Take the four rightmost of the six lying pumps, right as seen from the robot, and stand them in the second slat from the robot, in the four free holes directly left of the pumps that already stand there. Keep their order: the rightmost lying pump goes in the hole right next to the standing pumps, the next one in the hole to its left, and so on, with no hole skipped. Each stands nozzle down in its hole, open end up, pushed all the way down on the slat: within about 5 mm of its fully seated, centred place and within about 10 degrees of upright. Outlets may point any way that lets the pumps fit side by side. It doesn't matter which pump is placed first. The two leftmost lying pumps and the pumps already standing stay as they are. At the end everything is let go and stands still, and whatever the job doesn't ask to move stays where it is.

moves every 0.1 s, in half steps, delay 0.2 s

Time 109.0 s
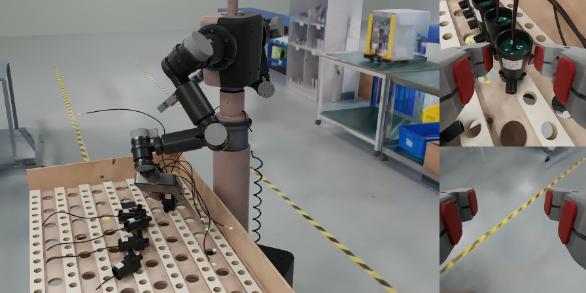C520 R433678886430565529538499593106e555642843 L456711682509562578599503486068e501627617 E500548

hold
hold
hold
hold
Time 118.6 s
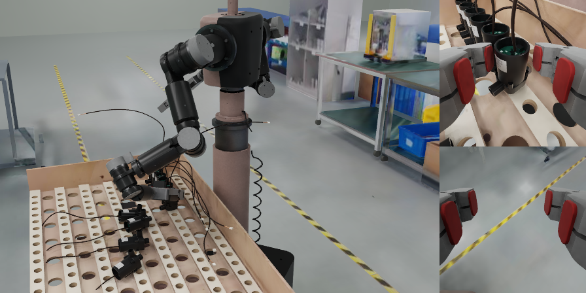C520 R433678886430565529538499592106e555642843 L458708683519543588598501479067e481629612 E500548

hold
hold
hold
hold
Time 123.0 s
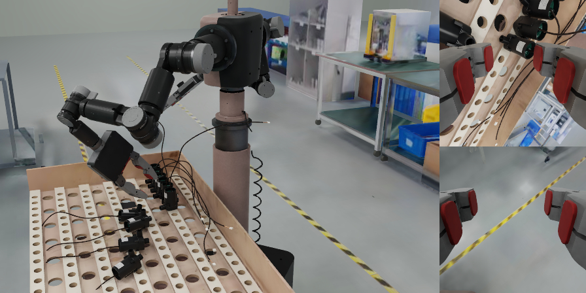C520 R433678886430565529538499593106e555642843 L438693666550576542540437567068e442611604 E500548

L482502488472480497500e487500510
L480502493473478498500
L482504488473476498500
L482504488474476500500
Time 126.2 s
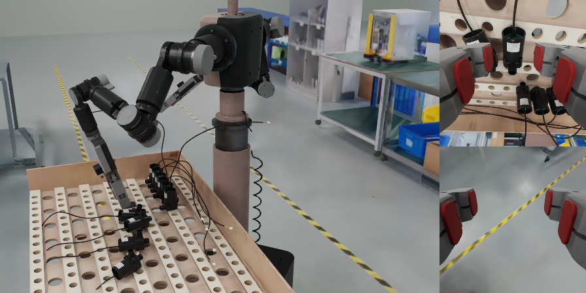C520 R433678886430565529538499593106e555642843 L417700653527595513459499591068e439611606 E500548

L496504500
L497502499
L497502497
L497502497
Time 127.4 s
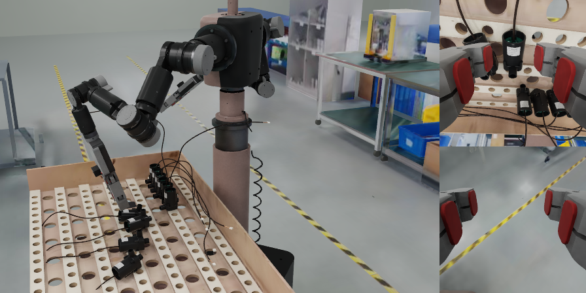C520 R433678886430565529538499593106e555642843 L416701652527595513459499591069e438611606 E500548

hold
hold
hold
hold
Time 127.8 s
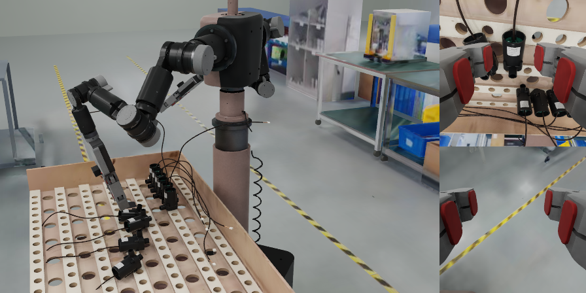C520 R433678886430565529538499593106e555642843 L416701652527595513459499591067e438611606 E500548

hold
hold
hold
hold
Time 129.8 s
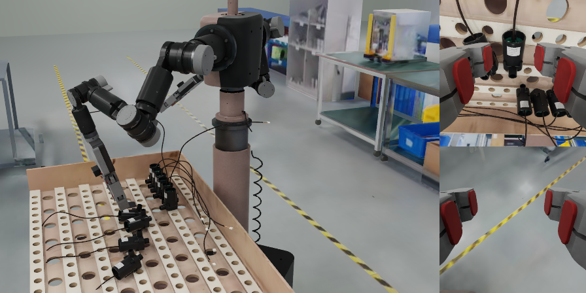C520 R433678886430565529538499593106e555642843 L416701652527595513459499591068e438611606 E500548

hold
hold
hold
hold
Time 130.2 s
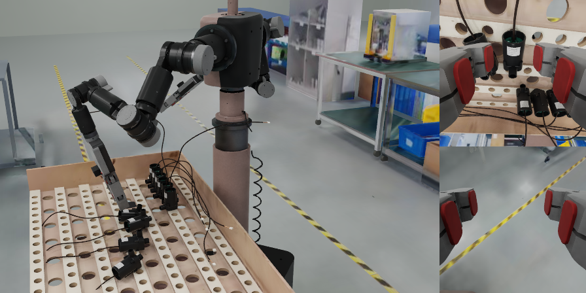C520 R433678886430565529538499593106e555642843 L416701652527595513459499591067e438611606 E500548

hold
hold
hold
hold
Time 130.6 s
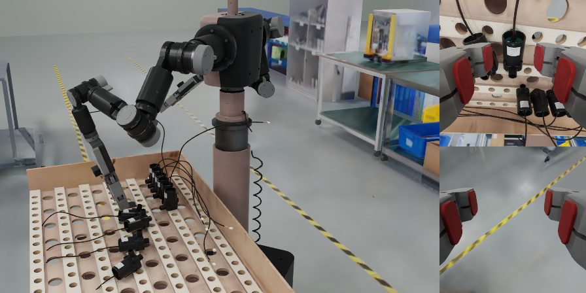C520 R433678886430565529538499593106e555642843 L416701652527595513459499591069e438611606 E500548

hold
hold
hold
hold
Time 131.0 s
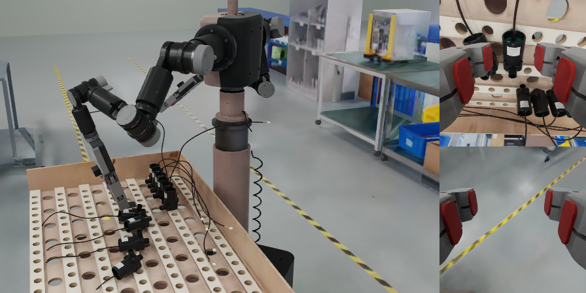C520 R433678886430565529538499593106e555642843 L416701652527595513459499591067e438611606 E500548

hold
hold
hold
hold
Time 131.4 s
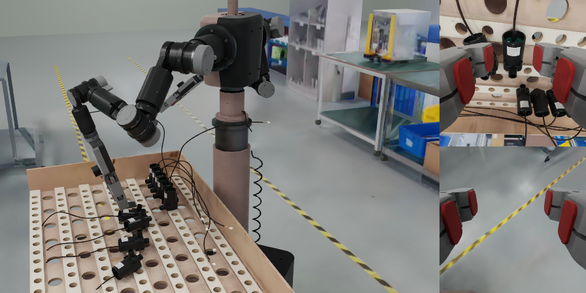C520 R433678886430565529538499593106e555642843 L416701652527595513459499591067e438611606 E500548

hold
hold
hold
hold
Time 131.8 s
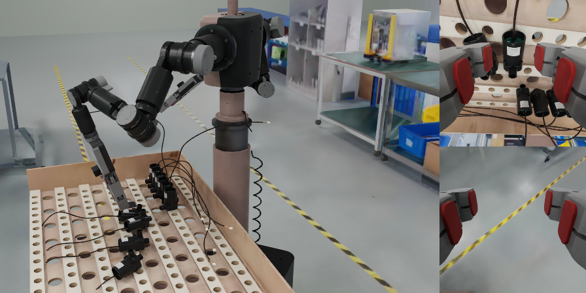C520 R433678886430565529538499593106e555642843 L416701652527595513459499591068e438611606 E500548

hold
hold
hold
hold
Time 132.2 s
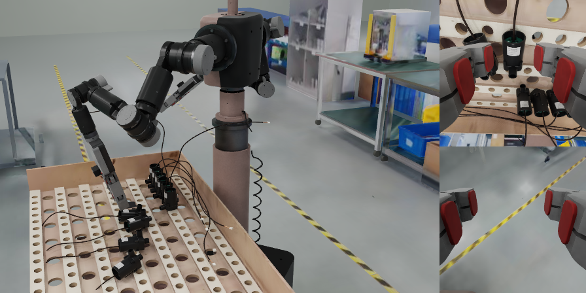C520 R433678886430565529538499593106e555642843 L416701652527595513459499591067e438611606 E500548

hold
hold
hold
hold
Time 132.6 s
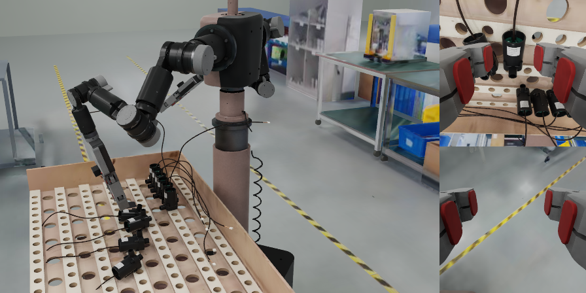C520 R433678886430565529538499593106e555642843 L416701652527595513459499591068e438611606 E500548

hold
hold
hold
hold
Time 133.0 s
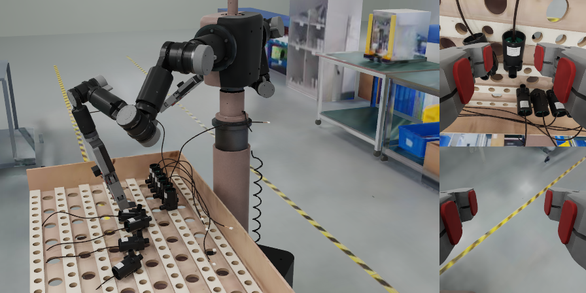C520 R433678886430565529538499593106e555642843 L416701652527595513459499591067e438611606 E500548

hold
hold
hold
hold
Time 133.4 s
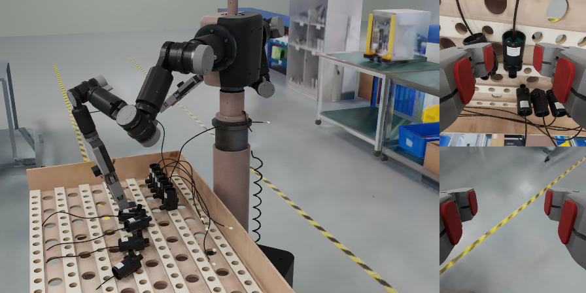C520 R433678886430565529538499593106e555642843 L416701652527595513459499591067e438611606 E500548

hold
hold
hold
hold
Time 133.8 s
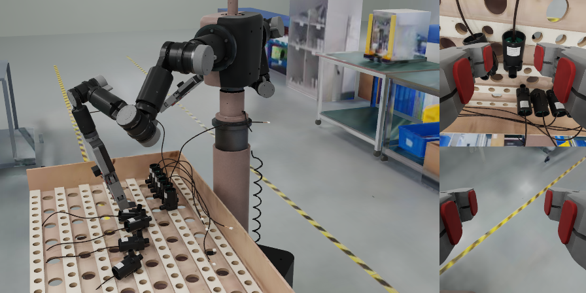C520 R433678886430565529538499593106e555642843 L416701652527595513459499591069e438611606 E500548

hold
hold
hold
hold
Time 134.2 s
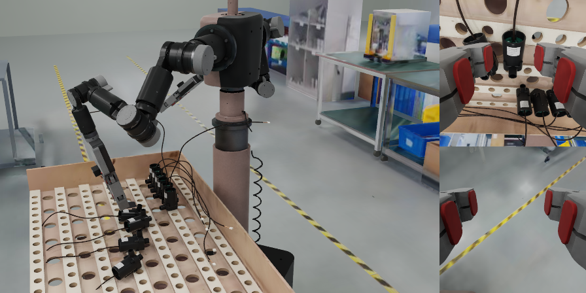C520 R433678886430565529538499593106e555642843 L416701652527595513459499591067e438611606 E500548

hold
hold
hold
hold
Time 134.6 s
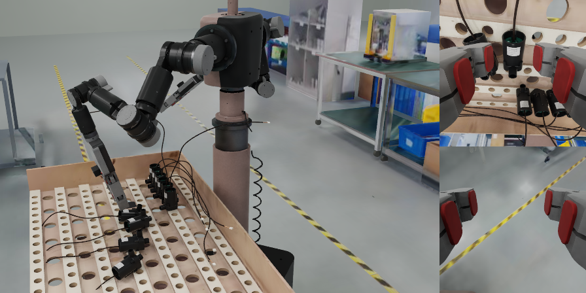C520 R433678886430565529538499593106e555642843 L416701652527595513459499591067e438611606 E500548

L502512504500498500492
L504524505499498498495
L507528506499500498507
L504518505
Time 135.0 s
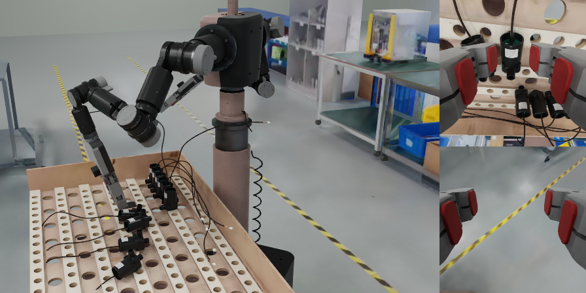C520 R433678886430565529538499593106e555642843 L415703653526595514459498591057e438611607 E500548

L505516502
L505520502
L505520502
L505518502
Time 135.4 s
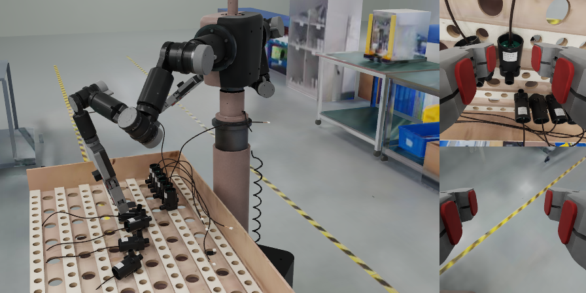C520 R433678886430565529538499593106e555642843 L416707653527595513459499591058e439613608 E500548

L505512502
L504512505
L501512506
L501512508
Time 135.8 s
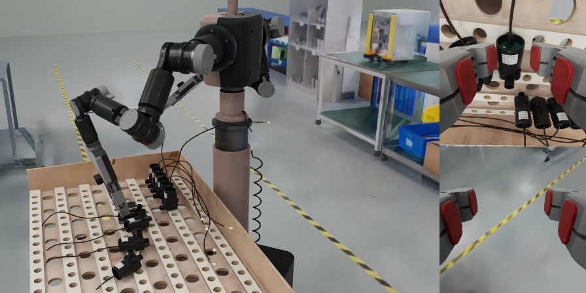C520 R433678886430565529538499593106e555642843 L416710654527595513459499591059e440615608 E500548

L501510506
L501510506
L502506504
L500502504
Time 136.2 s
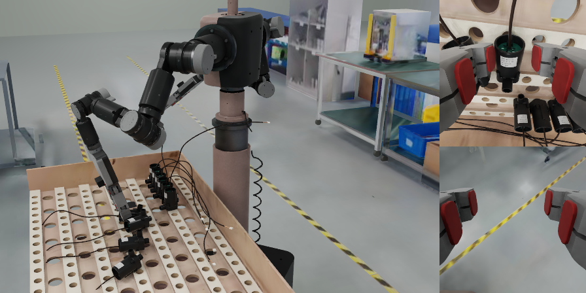C520 R433678886430565529538499593106e555642843 L417713655527595513459499591061e440616609 E500548

L497500508
L497500508
L499500507
L499500507
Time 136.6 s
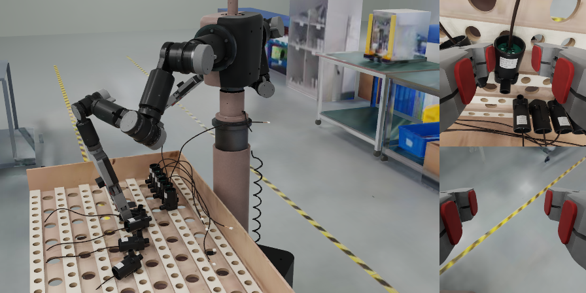C520 R433678886430565529538499593106e555642843 L417714656527595513459499591059e440616610 E500548

L498500505
L498500505
L498500505
L500500504
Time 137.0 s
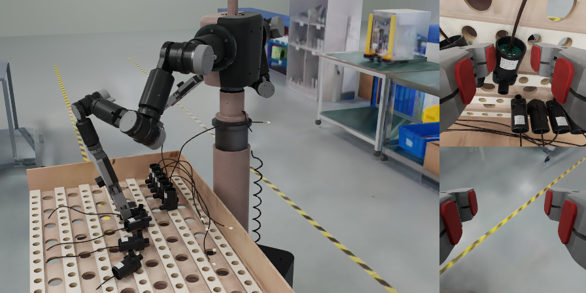C520 R433678886430565529538499593106e555642843 L417714657527595513459499591058e439617611 E500548

L498500505
L498498505
L497498503
L499500503
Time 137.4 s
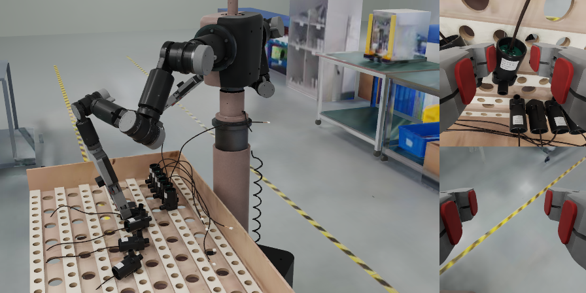C520 R433678886430565529538499593106e555642843 L416714658527595513459499591059e438617612 E500548

L500500504
L498500505
L498500505
hold
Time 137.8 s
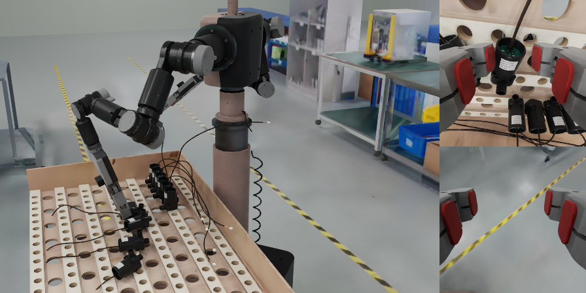C520 R433678886430565529538499593106e555642843 L416714659527595513459499591061e438617612 E500548

hold
hold
hold
hold
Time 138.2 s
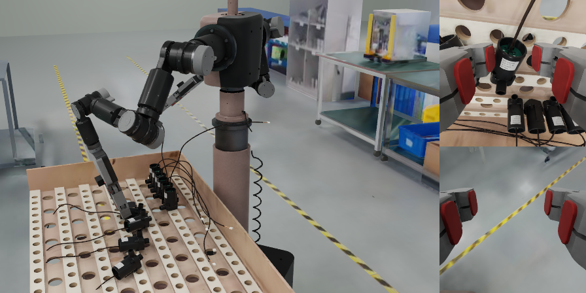C520 R433678886430565529538499593106e555642843 L416714659527595513459499591059e438617613 E500548

hold
hold
hold
hold
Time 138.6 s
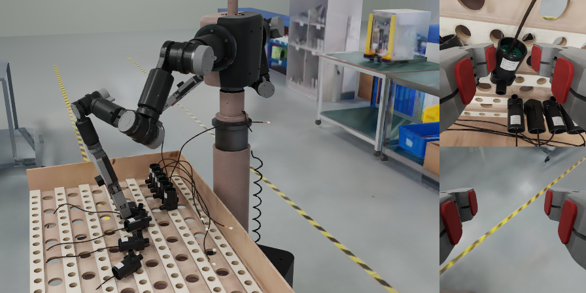C520 R433678886430565529538499593106e555642843 L416714659528595513459499591058e438617613 E500548

hold
hold
hold
hold
